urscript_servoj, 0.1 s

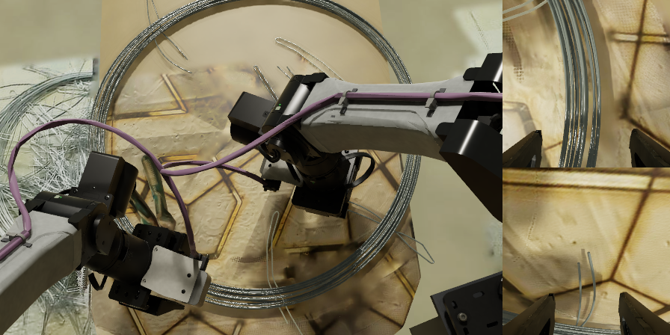R joints 43 110 67 -61 2 -11, 208 -130 35, -14 -18 -97, 81 -59 -1, 39. L joints -31 96 47 -44 31 96, 161 111 42, -31 -42 -85, -81 59 1, 56. Camera 1 -1 852, 33 -3 -94, -31 -95 -8
servoj([0.7433, 1.9174, 1.1738, -1.0583, 0.0422, -0.1925]) # right
rq_move(144) # right
servoj([-0.5407, 1.6794, 0.8165, -0.7716, 0.5433, 1.6696]) # left
rq_move(97) # left

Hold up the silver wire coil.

rq_move(146) # right
servoj([-0.5906, 1.7216, 0.7865, -0.6651, 0.5426, 1.6140]) # left
rq_move(100) # left
